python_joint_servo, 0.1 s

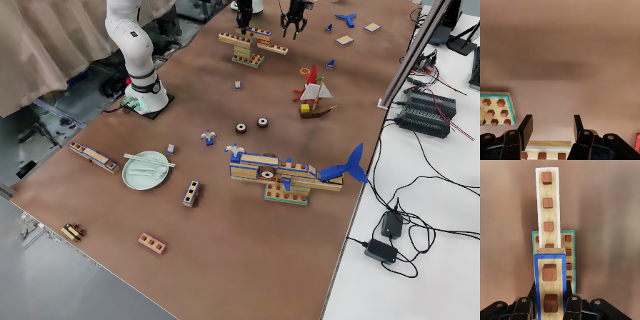R joints 66 14 3 -119 -3 133 -111, 214 16 166, 3 0 -100, -4 100 0, 32. L joints -66 14 24 -130 -48 149 -95, 423 121 134, 0 -38 -92, 100 4 -2, 52. Camera 838 -1160 901, -28 50 -82, 88 48 -1
right.servo_j([1.155, 0.245, 0.046, -2.070, -0.052, 2.314, -1.940])
right.gripper.move(0.032)
left.servo_j([-1.146, 0.239, 0.420, -2.268, -0.831, 2.603, -1.654])
left.gripper.move(0.052)

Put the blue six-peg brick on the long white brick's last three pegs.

right.servo_j([1.165, 0.233, 0.046, -2.113, -0.055, 2.351, -1.927])
right.gripper.move(0.000)
